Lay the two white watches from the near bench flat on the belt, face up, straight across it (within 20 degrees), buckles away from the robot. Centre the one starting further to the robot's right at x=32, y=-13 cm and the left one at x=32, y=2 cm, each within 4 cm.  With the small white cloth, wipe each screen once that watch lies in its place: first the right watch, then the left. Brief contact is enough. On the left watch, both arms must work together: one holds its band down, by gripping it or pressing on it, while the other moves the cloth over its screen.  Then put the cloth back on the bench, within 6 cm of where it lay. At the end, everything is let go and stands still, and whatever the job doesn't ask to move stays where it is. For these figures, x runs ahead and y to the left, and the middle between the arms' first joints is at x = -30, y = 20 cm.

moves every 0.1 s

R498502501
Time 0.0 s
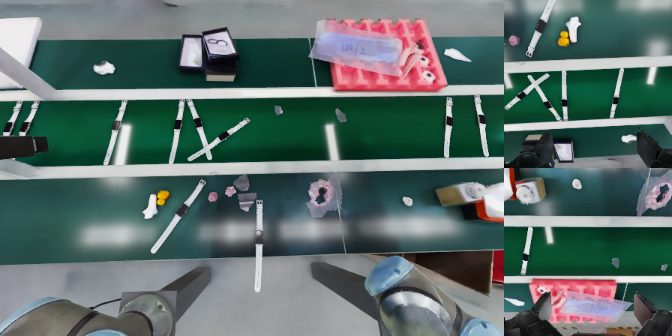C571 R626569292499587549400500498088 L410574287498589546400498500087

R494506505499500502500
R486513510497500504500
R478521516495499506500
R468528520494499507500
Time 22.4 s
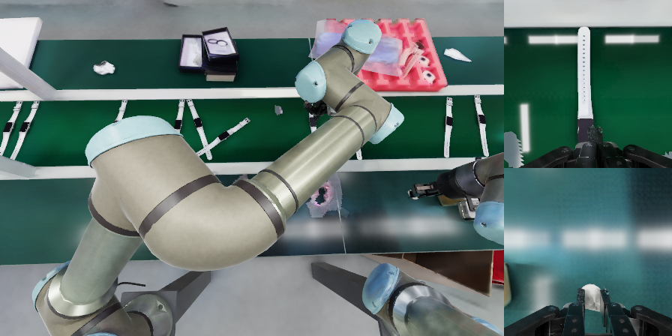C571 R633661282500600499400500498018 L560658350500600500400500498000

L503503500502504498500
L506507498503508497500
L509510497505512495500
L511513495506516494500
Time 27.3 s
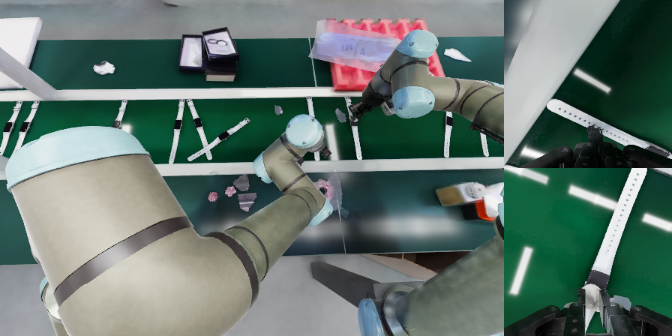C571 R601669357500600499407500464017 L565670330542586530441500581000

R500500498 L500503500
R500500498 L500503500
R500500498 L500503500
R500500498 L500503500
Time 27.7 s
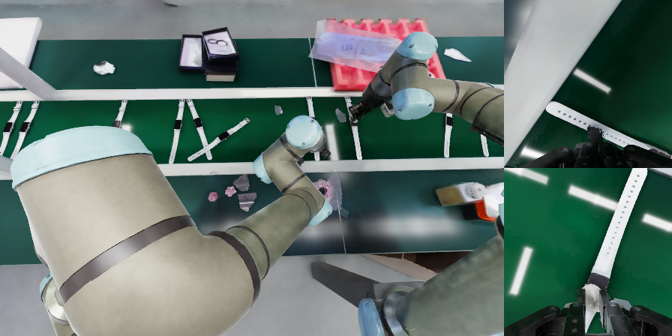C571 R601670357500600499407500464017 L565671330542586530441500581000

R500500497 L500503500
R500500497 L500503500
R500501497 L500503500
R500501498 L500503500
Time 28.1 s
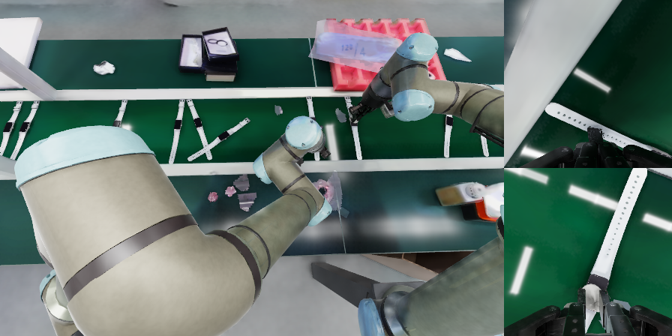C571 R601670356500600500407500464017 L565671331542585530441500581000

R500501498 L500503499
R500501498 L500503499
R500501498 L500502499
R500501498 L499502499
R500501498 L499502499
R500501498 L499502499
R500501498 L500502499
R500501498 L500502499
R500500495 L499502499
R500499492 L499502499
R501499489 L499502499
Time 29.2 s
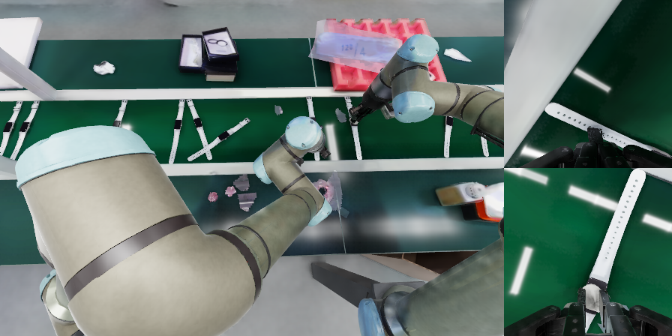C571 R601670355500600500407500464017 L565671331542585531441500581000

R501499490 L500502499
R501499490 L500502499
R500499491 L499502499
R494485494 L499502499
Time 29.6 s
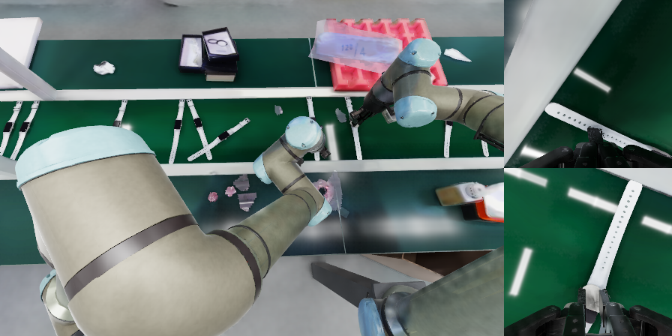C571 R601670351500600499407500464017 L565671331542585531441500581000

R488471497 L499502499
R489474500 L500502499
R495487502 L500502499
R499498502 L499502499
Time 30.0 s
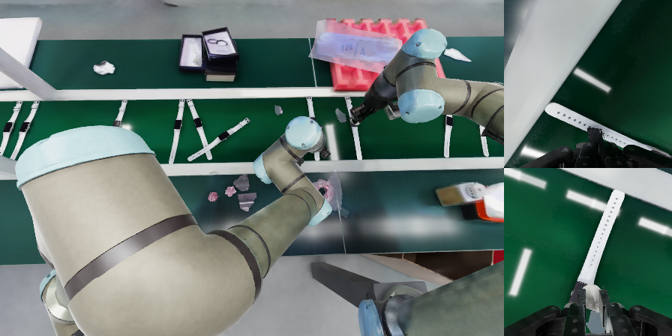C571 R599663350500600499407499464016 L565671331542585531441500581000

R499498502 L499502499
R499498501 L499502499
L500502499
L500502499
L499502499
L499502499
R479503507500495500490 L499502499
R431511520500485500490 L500502499
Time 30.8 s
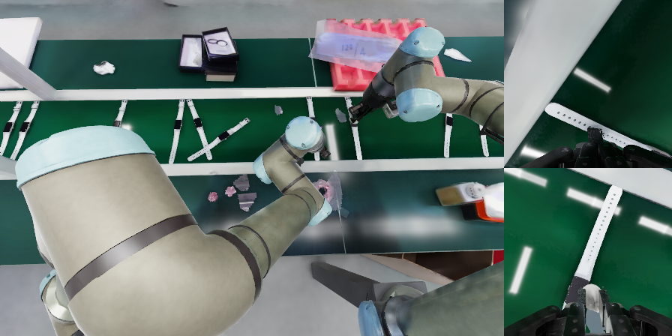C571 R593663353500600500408500461016 L565671331542585531441500581000

R385520525500475500490 L500502499
R390521517500477500490 L499502499
R441513505500488500490 L499502499
R484505500 L499502499
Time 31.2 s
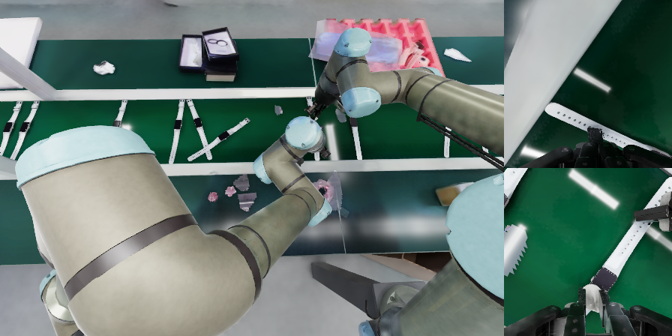C571 R562668358500600500419500441016 L565671331542585531441500581000

L499502499
L500502499
R501502499 L500502499
R501502499 L499502499
L499502499
L499502499
L500502499
L500502499
L499502499
R500502498 L499502499
R500502497 L499502499
R500502497 L500502499
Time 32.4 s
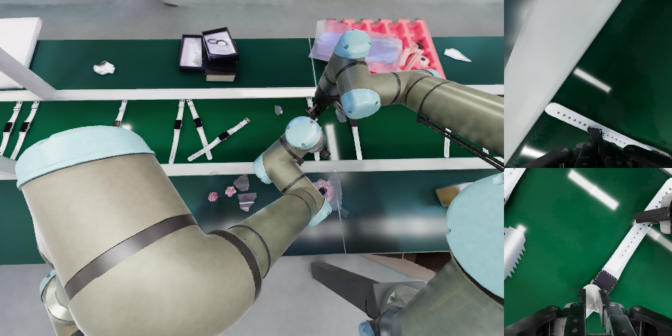C571 R562670357500600500419500441016 L565671331542585531441500581000

R500501498 L499502499
R500500499 L499503499
R500500498 L499502499
R500500497 L500502499
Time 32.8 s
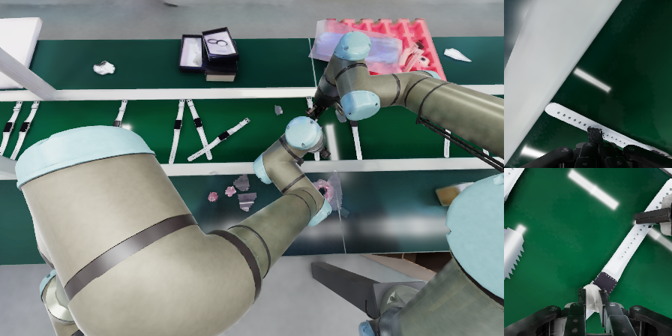C571 R562670357500600500419500441016 L565671331542585531441500581000

R500501497 L500502499
R500501497 L499502499
R500502496 L499502499
R500502496 L499502499
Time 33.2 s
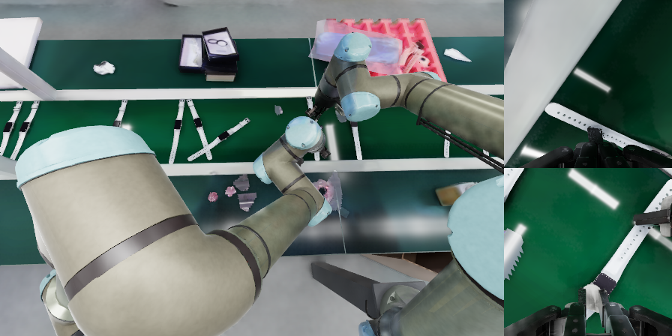C571 R563670357500600501419501441016 L565671331542585531441500581000

R500502496 L499502499
R499502496 L499502499
R499502497 L500502499
R500502497 L500502499
R500502497 L499502499
R500502497 L499502499
R499502497 L499502499
R499502497 L500502499
R500500494 L500502499
R500499491 L499502499
R500499488 L499502499
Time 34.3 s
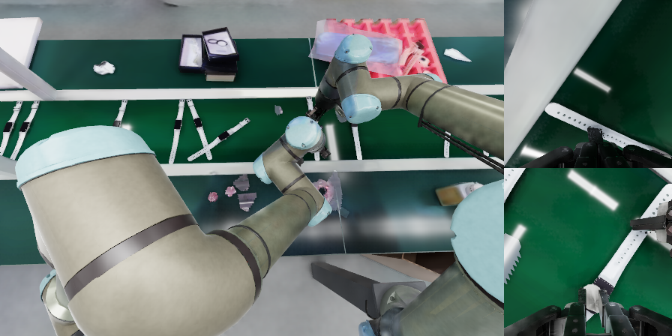C571 R563670355500600500419500441016 L565671331542585531441500581000

R499499489 L499502499
R499499490 L500502499
R499499490 L500502499
R500489494 L498492499
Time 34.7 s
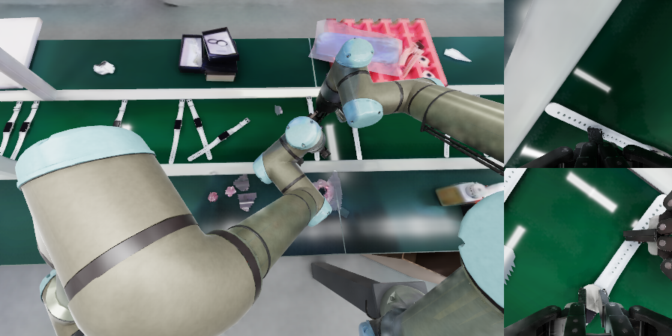C571 R563670351500600500419500441016 L565671331542585530441500581000

R500479497 L497482499
R513461501 L486463493500500501540
R526449505 L476451488500500500540
R523461505 L480463490500500500540
